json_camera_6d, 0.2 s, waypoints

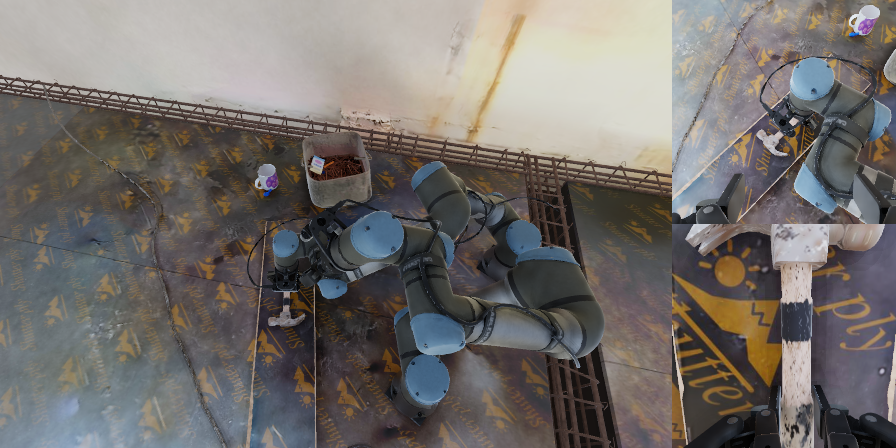R -178 223 1265, -11 57 81, -99 -3 -12, 29. L -42 97 836, -37 24 89, 67 -60 44, 88. Camera 1235, 0 -58 -82
{"right": {"position": [-0.178, 0.223, 1.265], "rotation": [0.045, 0.820, -0.570, -0.993, -0.026, -0.115], "gripper": 0.029}, "left": {"position": [-0.042, 0.097, 0.836], "rotation": [-0.646, -0.761, -0.062, 0.665, -0.601, 0.442], "gripper": 0.088}}

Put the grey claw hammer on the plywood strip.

{"right": {"position": [-0.178, 0.223, 1.265], "rotation": [0.044, 0.821, -0.570, -0.993, -0.027, -0.115], "gripper": 0.069}, "left": {"position": [-0.042, 0.097, 0.836], "rotation": [-0.646, -0.761, -0.062, 0.666, -0.601, 0.442], "gripper": 0.088}}
